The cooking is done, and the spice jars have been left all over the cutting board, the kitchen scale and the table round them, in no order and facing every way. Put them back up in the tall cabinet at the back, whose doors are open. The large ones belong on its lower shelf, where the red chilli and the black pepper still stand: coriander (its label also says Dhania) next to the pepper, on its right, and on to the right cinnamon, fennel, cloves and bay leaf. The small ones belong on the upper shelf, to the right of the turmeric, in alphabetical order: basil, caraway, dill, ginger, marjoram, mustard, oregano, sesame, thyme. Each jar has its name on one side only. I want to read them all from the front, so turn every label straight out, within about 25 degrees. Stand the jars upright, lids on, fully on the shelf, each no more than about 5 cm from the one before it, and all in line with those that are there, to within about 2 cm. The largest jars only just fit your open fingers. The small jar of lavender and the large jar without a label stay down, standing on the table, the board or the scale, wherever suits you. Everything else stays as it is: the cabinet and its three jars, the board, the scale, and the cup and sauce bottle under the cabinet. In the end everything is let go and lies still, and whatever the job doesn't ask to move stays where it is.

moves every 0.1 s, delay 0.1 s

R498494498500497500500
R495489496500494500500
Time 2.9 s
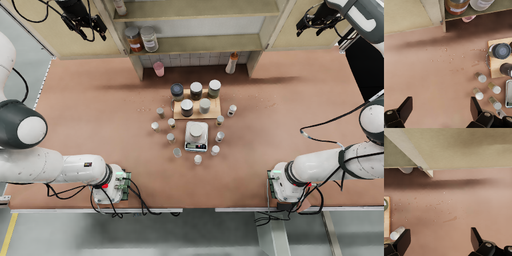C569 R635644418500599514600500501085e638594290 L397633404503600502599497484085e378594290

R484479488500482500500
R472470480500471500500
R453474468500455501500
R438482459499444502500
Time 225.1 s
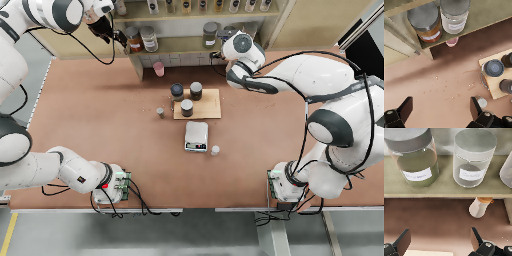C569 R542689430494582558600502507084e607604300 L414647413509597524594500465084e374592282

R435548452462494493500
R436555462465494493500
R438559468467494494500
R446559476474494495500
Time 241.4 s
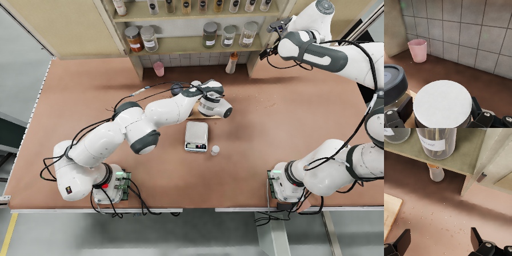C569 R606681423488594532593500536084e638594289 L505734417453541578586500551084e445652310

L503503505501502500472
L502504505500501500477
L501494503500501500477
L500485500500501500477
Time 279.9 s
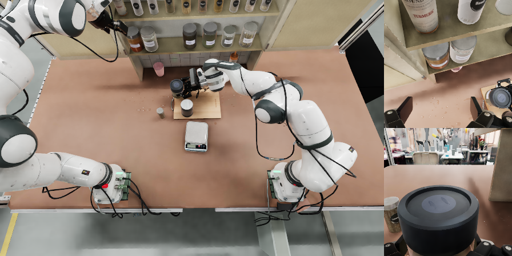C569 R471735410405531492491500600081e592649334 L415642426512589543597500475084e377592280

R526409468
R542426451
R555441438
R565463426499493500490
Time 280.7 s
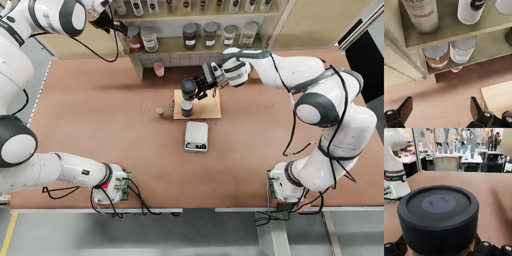C569 R495706381409534475474502596081e608613318 L415642426512589543597500475084e377592280

R563519431500463504490
R557524434500460505490
R552528437499459505490
R548535441499457505490e492532532
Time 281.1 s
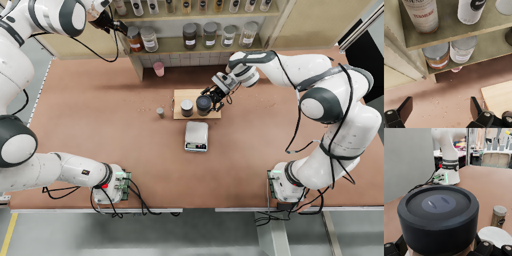C569 R516715358427534441438503578081e612613320 L415642426512589543597500475084e377592280

R545539446498456505490e486539534
R542543451498455506490
R539545453497455506490
R533544460496458506490
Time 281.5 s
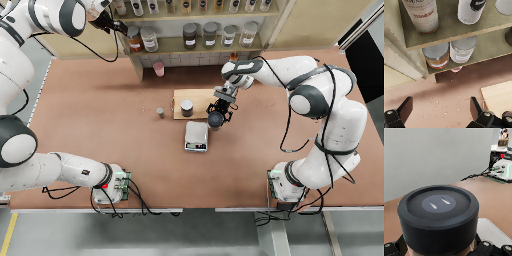C569 R534729339462535414409504542081e609621327 L415642426512589543597500475084e377592280

R527543464496461505490
R515532475496471505490e482540518
R507521483496479505490e490532516
R500506493496488505490
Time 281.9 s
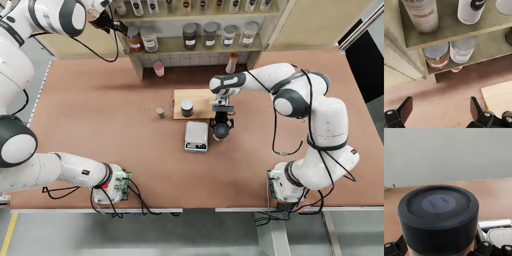C569 R544744327497534406400505505081e602633332 L415642426512589543597500475084e377592280

R498496501496495505490
R498490504496498505490
R498488504496499505490
R498488501496499504490
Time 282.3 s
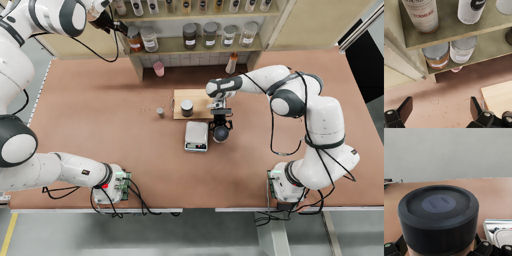C569 R545747327503534406400504498081e601637334 L415642426512589543597500475084e377592281

R497489499496499504490
R497492499496499503490
R497495499498500502490
R498499499
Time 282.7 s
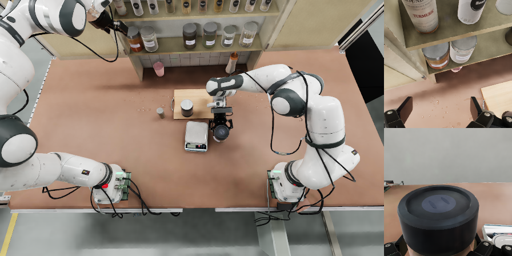C569 R545745327503531405400501497081e602637335 L415642426512589543597500475084e377592281

hold
hold
hold
hold
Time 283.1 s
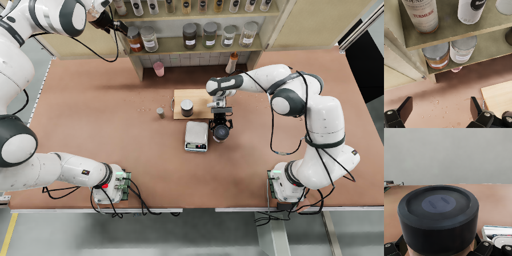C569 R545745327503531405400501497081e602637335 L415642426512589543597500475084e377592281

R498499500
R498499500
R498499500
R498499500
hold
R498505500
R498511500
R498517500
R498522500e505517512
R498521501e507517513
R500518501
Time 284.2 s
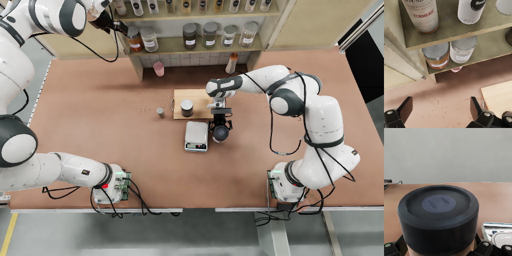C569 R544748326502530405400500498081e602639336 L415642426512589543597500475084e377592281

R503513503
R504509504
R504507503502497498490
R504505502502497498490
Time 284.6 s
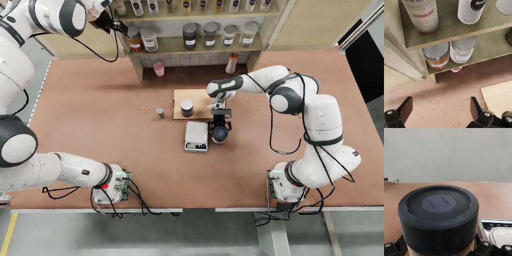C569 R543750326499529404400498500081e603642339 L415642426512589543597500475084e377592281

R504505501502497498490
R505505500502497497490
R504505500502498497490
R502504500
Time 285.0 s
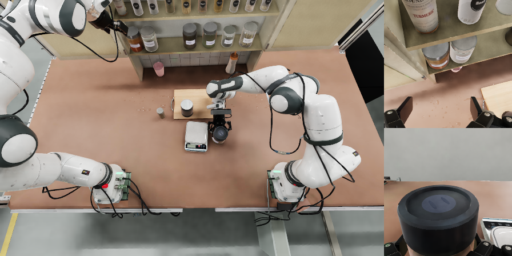C569 R544751327502530405400499498081e603642339 L415642426512589543597500475084e377592281

R501503501
hold
hold
hold
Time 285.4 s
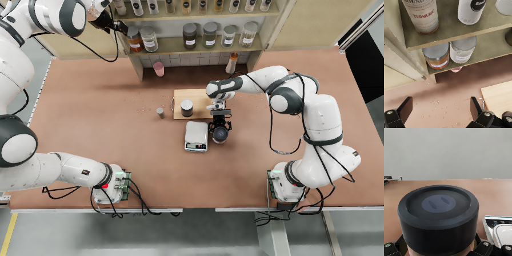C569 R544752327503531405400501497081e603643339 L415642426512589543597500475084e377592281

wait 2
R499500500500500500514 L504503496
R498501501 L508505491
R496500502 L521512479502500500500
R494500503e506507507 L531519467503500500500
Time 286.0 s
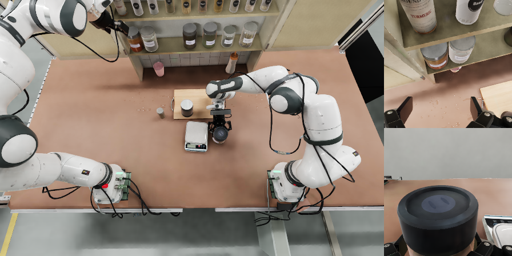C569 R544752327503531405400501497083e603643339 L417642425512589543597499475084e377592280

R494500505e508510509 L542527451506500500500
R495501507 L547530437508500500500
R497503511 L549531428510500501500
R498505513 L547531423511500501500
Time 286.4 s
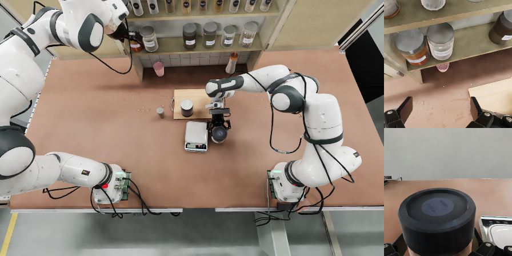C569 R542750328503531405400501497084e605644340 L433649416515587547597497475084e378592274

R499505518 L546530423512502501500
R499505522e506524512 L544530425513503500500
R499505531e506532514 L543530428513505500500
R498505538 L543530431514506500500
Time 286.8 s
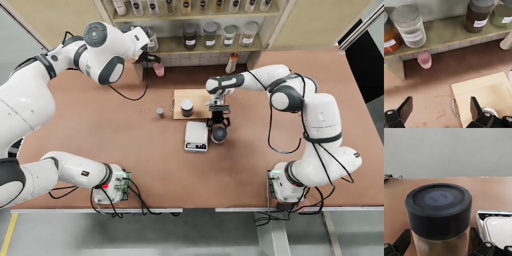C569 R542750334503532405400501497084e606647342 L453658396518582554596497473084e378593261

R502494544498508501500 L543530433514507499500
R505484546498516501500 L544530434514508499500
R514468547502527500500 L544531436514509499500
R520453548505537500500 L543531439515509498500
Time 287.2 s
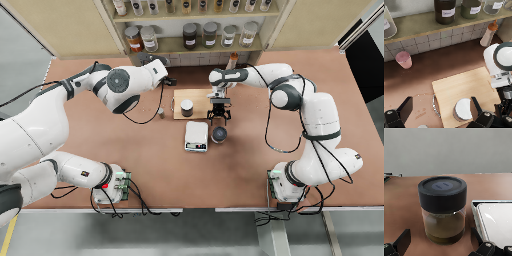C569 R544749347495533406400501505084e611650345 L472668377526575561594496465084e379595252

R527444546510542498500 L540531443515509498500
R534440540513544495500 L538532447516508498500
R538442531514545491500e549392436 L535532452515508498500
R540447525515545489500e536397422 L532532457516508498500
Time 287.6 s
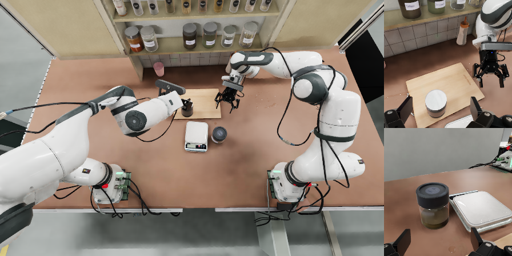C569 R549736365463538415408499539084e626637344 L489677359536567565589495456084e385597246

R541452522514545486500 L531533460516507499500
R541454522513545485500 L530535463517507499500
R542456523511546484500 L532540464517507498500
R544456525510546483500 L534543465518507497500
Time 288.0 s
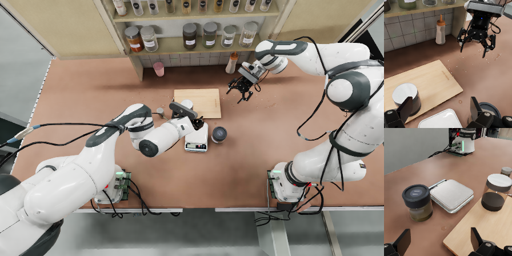C569 R561718379435556448438501578084e636610322 L506691341548559565583493445084e400607234

R546455527509546483500 L536547469518506496500
R547454528508546483500 L538549472519505496500
R547453528506546483500 L539553477519504495500
R548453528504546483500 L541555479518504495500
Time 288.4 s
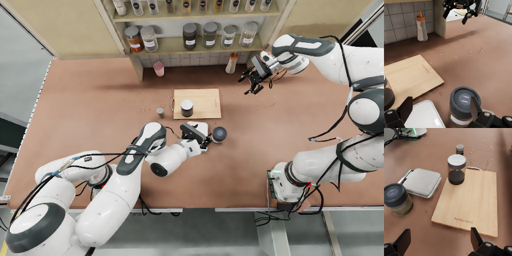C569 R573705391433572483478503598084e635597299 L519709326556552565578494438084e414626220

R548453528502545484500 L536552485517503495500e523616459
R550455528500544483500 L533547490515503495500
R552457529498544483500 L524533497513502496500
R551457529496544483500 L518519502511502497500
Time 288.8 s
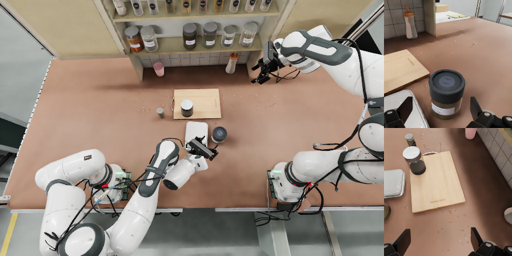C569 R585691401447584512525502597084e633593282 L529729317559544568576497436084e421652209

R549457531494543484500 L511502507509501497500
R547454533493543486500 L506492509507500498500
R546453536491542488500 L502488509505500498500
R545454535489542490500 L500487508505499499500
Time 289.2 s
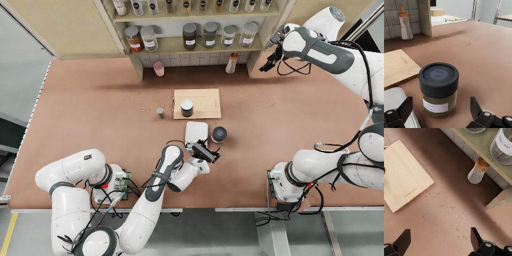C569 R600679409472593524566500575084e631593278 L532735317561540569575498434084e423664207

R540459534489538493500 L499487508505499499500
R534465534489534495500 L498487507505500499500
R524477529492525498500 L499488506505500499500
R515485525494518500500 L498490505504500499500
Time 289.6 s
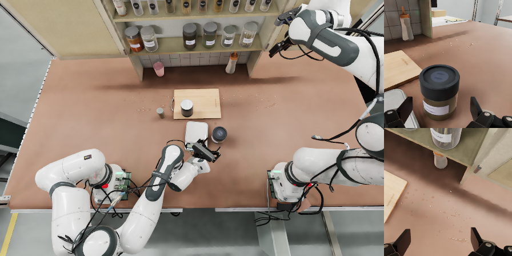C569 R612666416492597521590498543084e632593283 L533733318560540569576498435084e423665207

R508492517497510501500 L498493502504500500500
R504496510498505501500 L497496500
R502497505 L497498498
R502497502 L497499499
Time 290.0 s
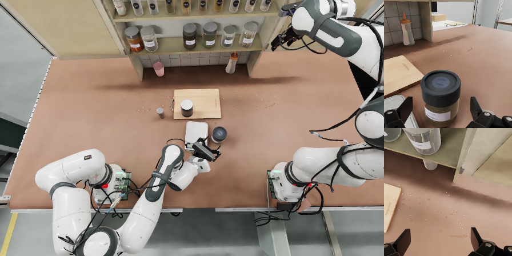C569 R614664421493598519595500532084e634594290 L533732319561537570576500435084e423667207

R502497502 L497500500
R502497502 L496500502
R502498502 L497500502
R501499502 L498500501
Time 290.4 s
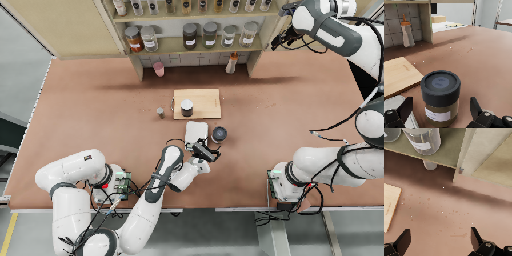C569 R614663421494598518595500532084e634594290 L533731319561536571576501435084e422668206

R501500502
L500501499
L500501498
L500501498
